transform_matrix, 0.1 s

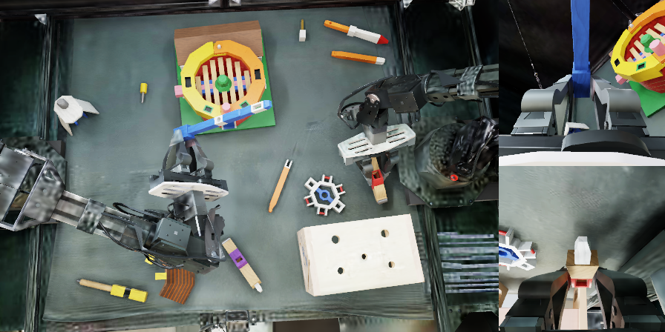R -32 -312 42, -54 -15 -83, 24 -97 2, 22. L 27 77 214, 97 21 -16, 1 -62 -78, 17. Camera -191 -26 901, 23 -2 -97, -5 -100 0
right matrix: 0.808 0.239 -0.538 -0.032 0.190 -0.971 -0.145 -0.312 -0.557 0.015 -0.830 0.042; gripper: 0.022
left matrix: 0.260 0.008 0.966 0.027 -0.754 -0.623 0.208 0.077 0.603 -0.782 -0.156 0.214; gripper: 0.017

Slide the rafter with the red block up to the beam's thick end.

right matrix: 0.798 0.314 -0.514 -0.021 0.300 -0.947 -0.113 -0.294 -0.522 -0.064 -0.851 0.081; gripper: 0.000
left matrix: 0.260 0.008 0.966 0.027 -0.755 -0.622 0.208 0.077 0.602 -0.783 -0.156 0.214; gripper: 0.000
